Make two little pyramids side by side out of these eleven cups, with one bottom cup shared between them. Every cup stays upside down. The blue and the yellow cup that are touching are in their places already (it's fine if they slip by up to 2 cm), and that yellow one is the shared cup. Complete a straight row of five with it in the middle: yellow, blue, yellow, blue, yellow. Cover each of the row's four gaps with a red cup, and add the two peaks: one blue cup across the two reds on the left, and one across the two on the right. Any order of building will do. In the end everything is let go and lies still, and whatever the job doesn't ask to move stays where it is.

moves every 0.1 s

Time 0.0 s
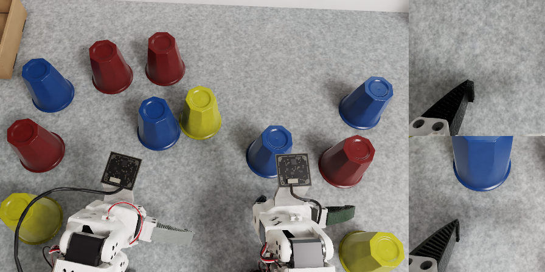C566 R526633281497585553600501503111 L476632279510588546597502475111

L497490503500494499461
L493481504499488498461
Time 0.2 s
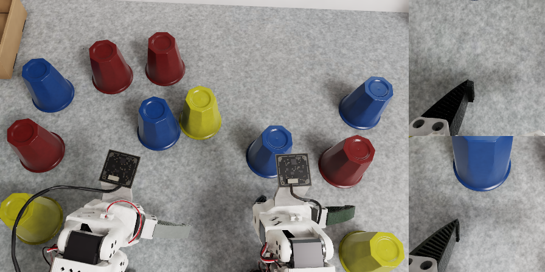C566 R526633281497585553600501503111 L475630279509588546598502479091

L478469502500476498473
L465463499501466499491
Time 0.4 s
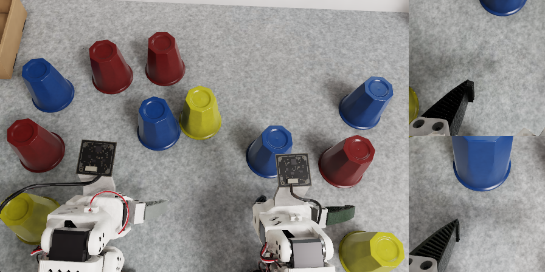C566 R526633281497585553600501503111 L469622281500587550600501499073

L462469496502463500500
L463477493503463500500
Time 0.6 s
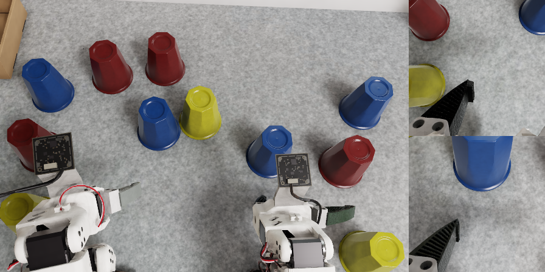C566 R526633281497585553600501503111 L461616280486585551597501526073

L464488489502464500500
L465496487501465500500
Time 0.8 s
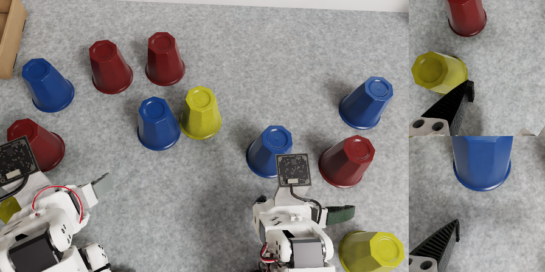C566 R526633281497585553600501503111 L453613278472584547587501550073

L464506484500465500500
L463514482501464500500
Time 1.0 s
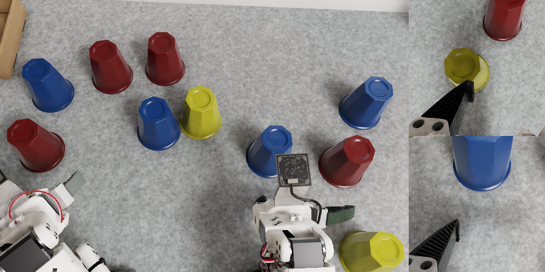C566 R526633281497585553600501503111 L445614275459582540571501571073

L468510485501473500500
L474502489500481500500
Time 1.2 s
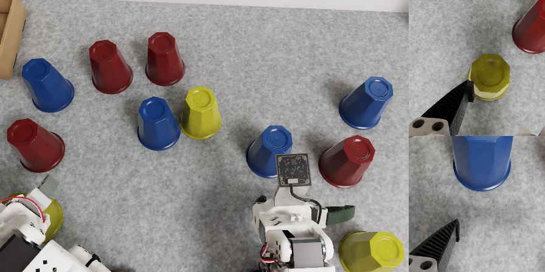C566 R526633281497585553600501503111 L439615272452582532557501582073

L488501495500491499500
L500504498499498498500
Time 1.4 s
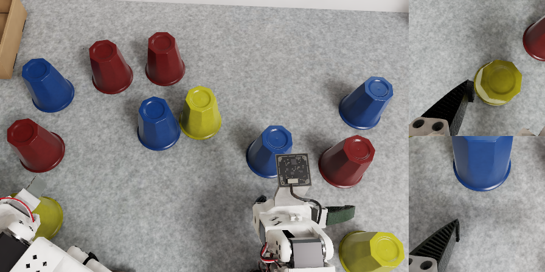C566 R526633281497585553600501503111 L437615271451582530553501585073

L502503499
L501502499
L501502499
L502502499
L502502499
L501502499
L501502498
L501502498
L501502499
L501502499
L501502499
L501502499
L501502499
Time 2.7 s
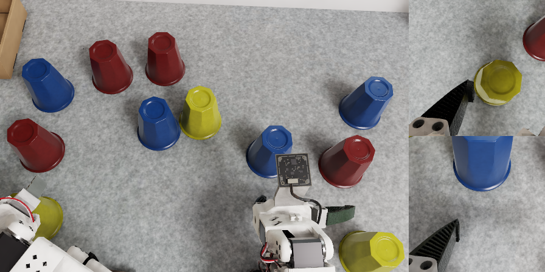C566 R526633281497585553600501503111 L437615271451582530553501585073

R500494503501499499462 L499520504499502499500
R500489506501498499462 L497538508499504499500
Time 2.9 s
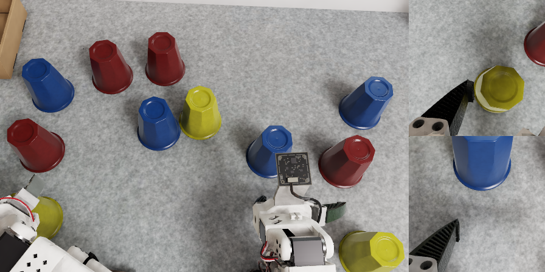C566 R526632282497585552600501503091 L435619273449580532554501584072

R497480515505497499473 L499536504498502496500
R494475521508496500491 L501525502498501496500
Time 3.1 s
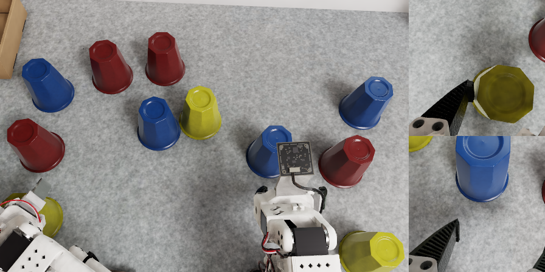C566 R525627285497583555600501505074 L434625274450581532555501584072

R492472527511495501500 L502513501499501497460
R490472532513495501500 L503507498498500497460
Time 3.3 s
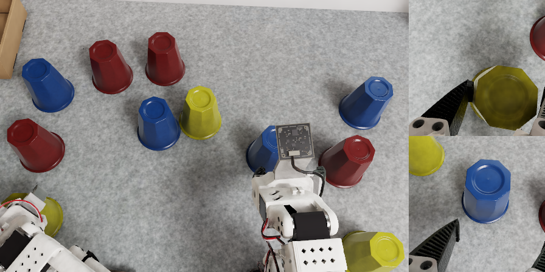C566 R524621291494578562600501508073 L434627274451581532555501583059

R492477526509496501500 L503504498499500498460
R494482519504497500500 L503505498499500498460
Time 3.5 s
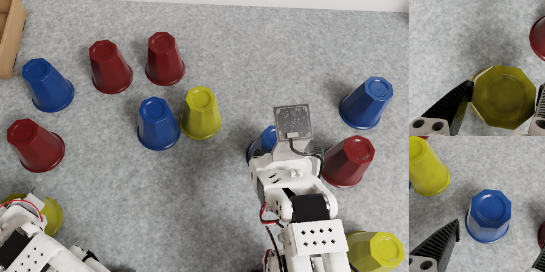C566 R522617296493575566600501509073 L434627274451581532555501583057

R498490510 L507493505499505498460
R501498502501500500500 L511481510499510498460
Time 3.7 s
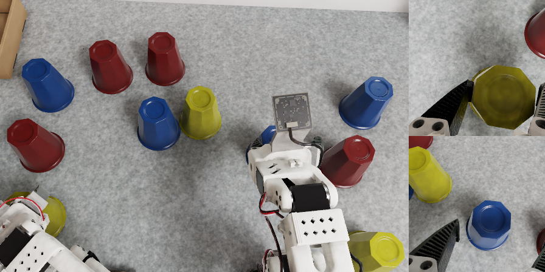C566 R522616297493575566599501510073 L436625275454583533559501581057

L520477525499522499490
L526476537500531500490
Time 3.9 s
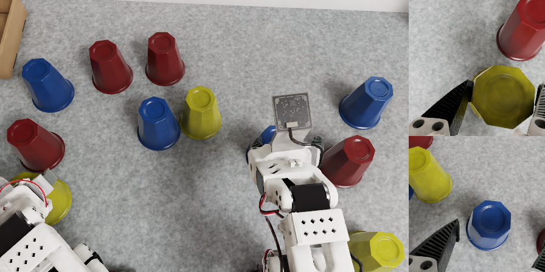C566 R522616297493575566599501510073 L440619282460581542573501568056

L532486543499533498490
L534493546499532499490
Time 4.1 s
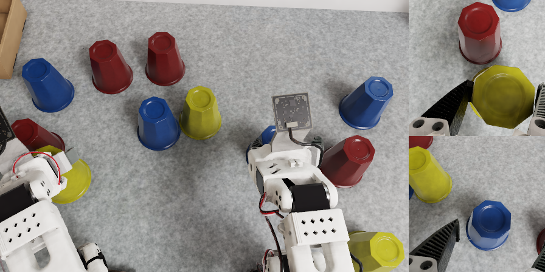C566 R522616297493575566599501510073 L447617291473583549588500548056

L534503547500529500490
L533510547501525500490
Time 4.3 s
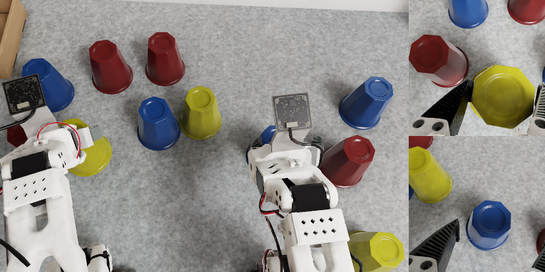C566 R522616297493575566599501510073 L454618302483582555596500529056

L523520528498516500490
L512526511497507500490
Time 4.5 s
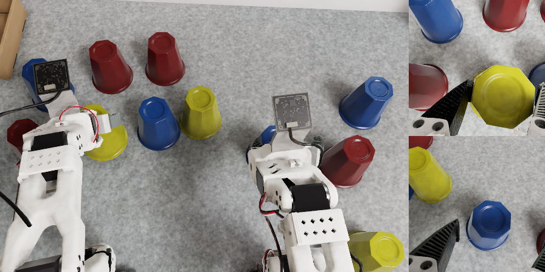C566 R522616297493574566599501510073 L458621308488581557598500520056

L504516502497502499490
L500504498498500499490
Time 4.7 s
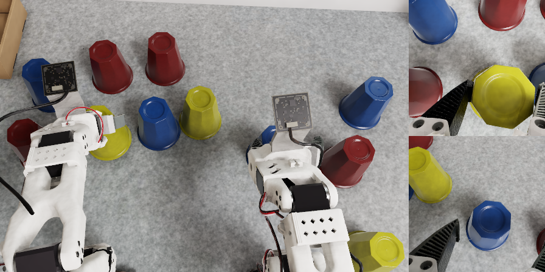C566 R522616297493574566599501510073 L458624309489582556598500519056

hold
L500501498
L500502498
L499502498
L500502498
L500501497
L500501497
L500502498
L500502498
L499501498
L500502498
L500502497
L500502497
L500501498
R502516506499502500500 L503505498498501500490
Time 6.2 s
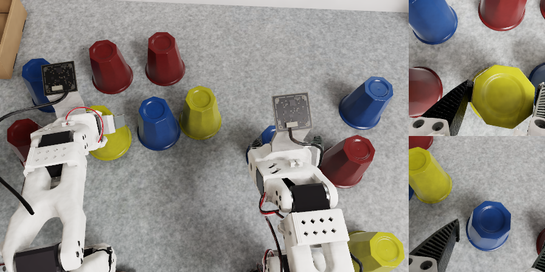C566 R522616299493573568599501510073 L458624309489582556598500519056

R504533512499503500500 L506509497498503500490
R504532508497503500500 L505510498
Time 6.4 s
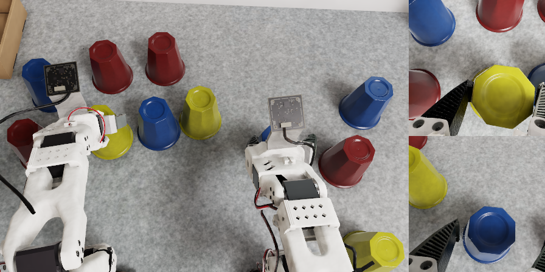C566 R522623301493573568600501509073 L459625309490581557598500518056

R503522505 L502513497
R502511502499501500460 L500508497499500500514
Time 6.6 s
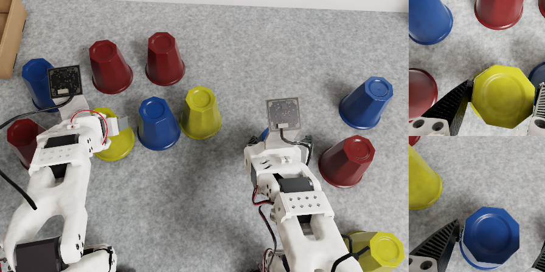C566 R523626303494573568600501508067 L459626309490581557598500518056

R501505499498501500460 L500505496498499499507
R501502499499500500460 L498493500499499500500
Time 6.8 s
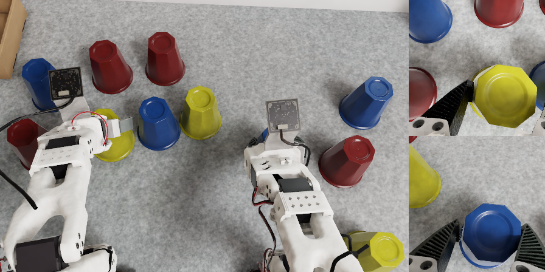C566 R523627302494574568600501508055 L459627309490582556598500518063

R501502499499500500460 L496483503501498500500
R497490504500499500460 L496479523507499501510
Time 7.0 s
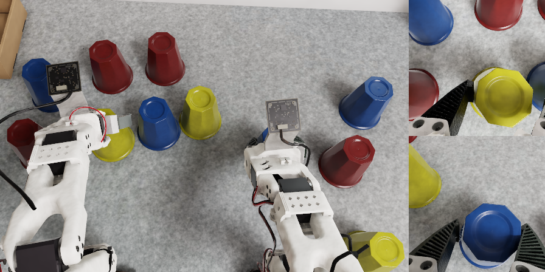C566 R523626302494574567600501508055 L459623312490580559598500518064

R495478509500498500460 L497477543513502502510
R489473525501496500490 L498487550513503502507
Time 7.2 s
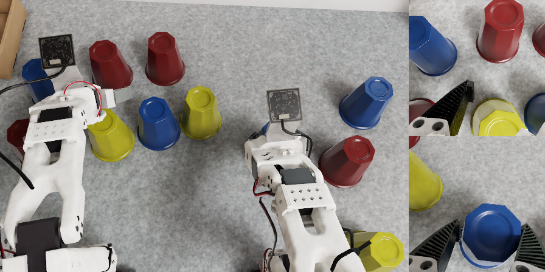C566 R522622305494575566600501509055 L457618321488574566598500517071

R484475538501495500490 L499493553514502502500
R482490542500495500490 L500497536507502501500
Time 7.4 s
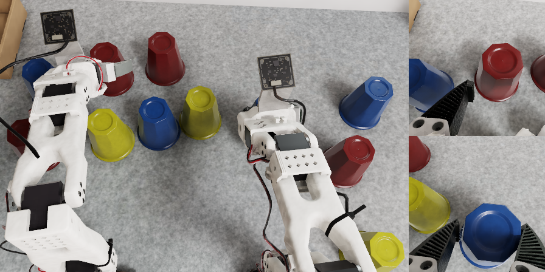C566 R519618313491575566599500513055 L457617331488567573599500516072

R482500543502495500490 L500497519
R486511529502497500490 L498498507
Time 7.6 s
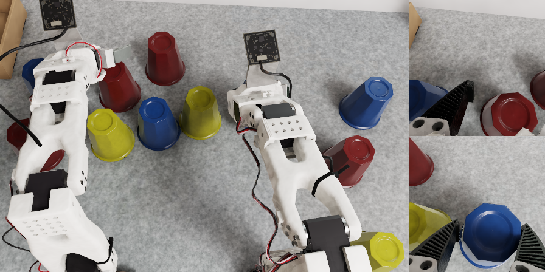C566 R516620321489575566599500516055 L456615335488564576599500516072

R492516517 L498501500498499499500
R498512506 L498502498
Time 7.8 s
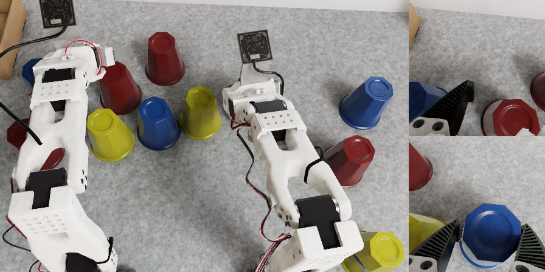C566 R515623324489575566599500516055 L456615336488565575599500516072

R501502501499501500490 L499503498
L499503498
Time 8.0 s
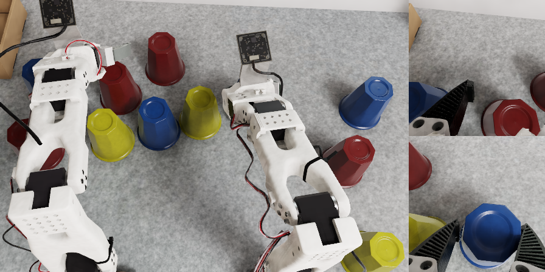C566 R515624324489575566599500516055 L456615336488564576599500516072

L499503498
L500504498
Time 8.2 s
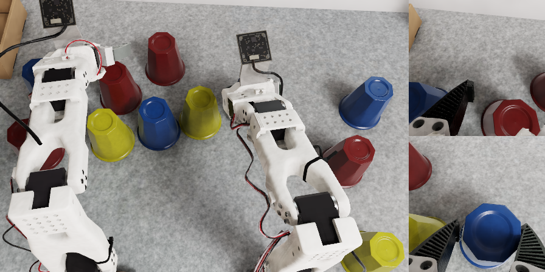C566 R515624324489575566599500516055 L456615336488564576599500516072

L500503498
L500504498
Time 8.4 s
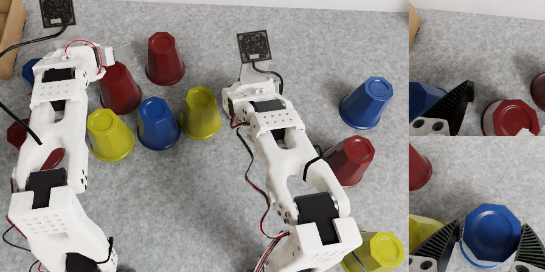C566 R515624324489575566599500516055 L456615336488564576599500516072

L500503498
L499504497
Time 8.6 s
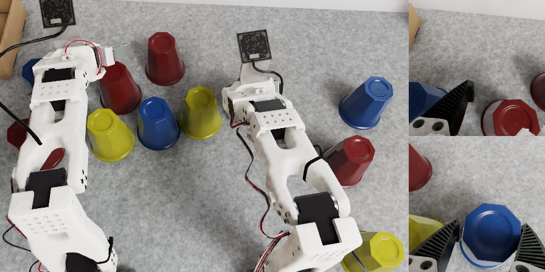C566 R515623324489575566599500516055 L456615336488564576599500516072

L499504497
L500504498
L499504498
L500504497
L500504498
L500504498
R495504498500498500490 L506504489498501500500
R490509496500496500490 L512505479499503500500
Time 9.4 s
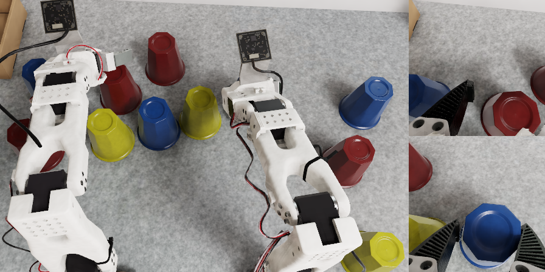C566 R514623324488574566599500517055 L457616333489566574599500515072

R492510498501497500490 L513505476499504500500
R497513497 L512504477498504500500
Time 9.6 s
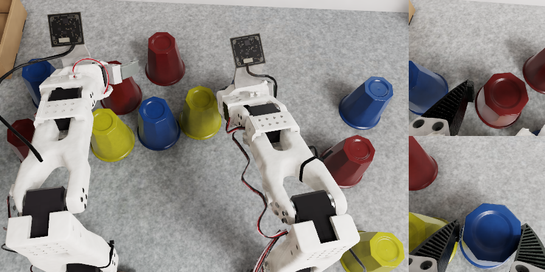C566 R513625324487573567598500519054 L460617328491566574599500513072

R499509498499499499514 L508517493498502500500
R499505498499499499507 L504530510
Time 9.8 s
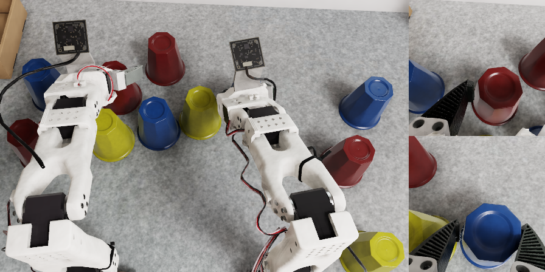C566 R513626324487574567598500519058 L461620328492565575599500511072

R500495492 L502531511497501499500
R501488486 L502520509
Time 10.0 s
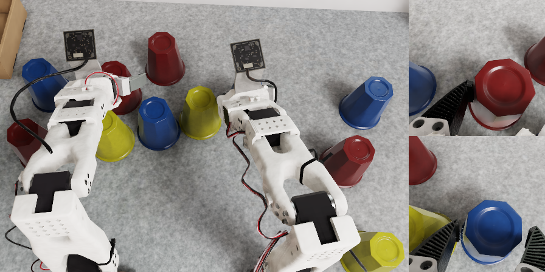C566 R513625322487574566598500519061 L461626331492567574599500511072

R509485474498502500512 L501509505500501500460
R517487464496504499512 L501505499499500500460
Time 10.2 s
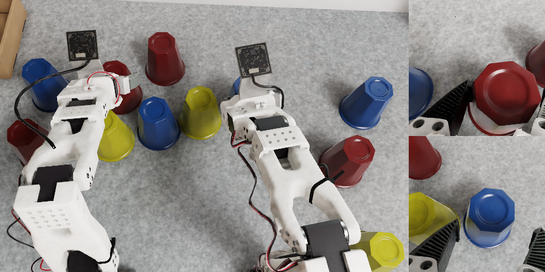C566 R514621316487575565598500519068 L461627332492566574599500511059

R521491460495506499508 L501502499499500500460
R524495459494508499500 L501503498498500500460
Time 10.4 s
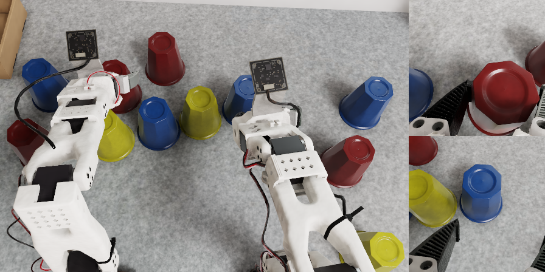C566 R519619307491577563599500514072 L461627332492566575599500511058

R528498459494512500500 L503488498499501500460
R531499459493516500500 L504473498499501500460
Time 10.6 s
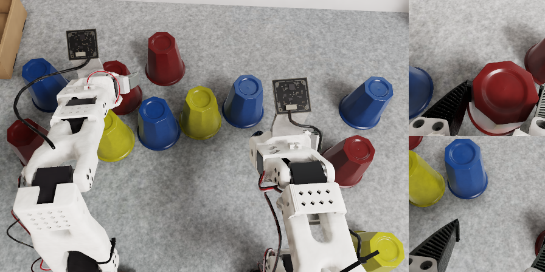C566 R525618299497580560600501504072 L462625331493568573599500510057

R533501459492520500500 L514457497500505500490
R534501460493524500500 L524447497501509500490
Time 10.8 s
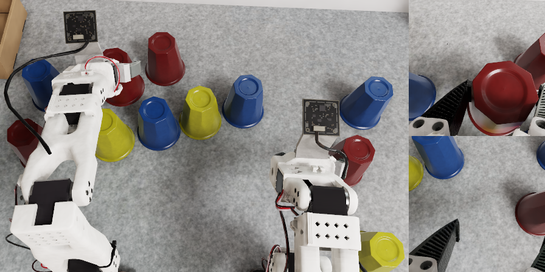C566 R532618290506583555599501487072 L465616331496568573600500506057

R532501464494526501500 L537452495501513500490
R530500467495528501500 L545459493502516500490
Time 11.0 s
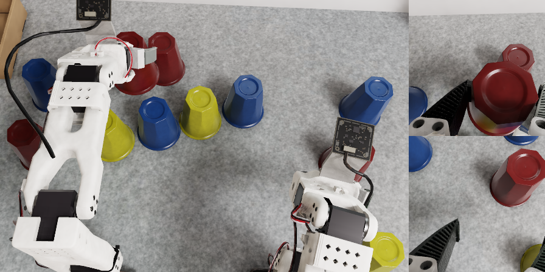C566 R539617282516585549594501467072 L474606330504568574600500495057

R528500469495528501500 L553471490501519500490
R526499472497528501500 L556479488501521500490
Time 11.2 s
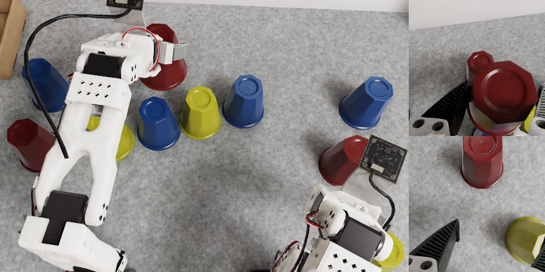C566 R545618275524588541585501448072 L485600328515566573598499481057

R524498473498529501500 L557493486501521500490
R524496473498529501500 L556505487500520500490
